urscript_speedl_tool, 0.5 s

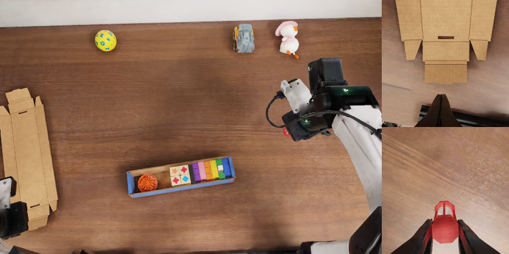R 256 755 301, -9 97 21, 89 -1 45, 26. L -404 805 73, -4 99 10, 96 1 29, 0. Camera 896, 0 93 37, 100 0 0

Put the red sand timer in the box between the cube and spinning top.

speedl(in_tool([0.116, -0.205, 0.020, 0.20, 0.01, -0.83]), a=5) # right
rq_move(204) # right
speedl(in_tool([0.000, 0.000, 0.000, 0.00, 0.00, 0.00]), a=5) # left
rq_move(255) # left
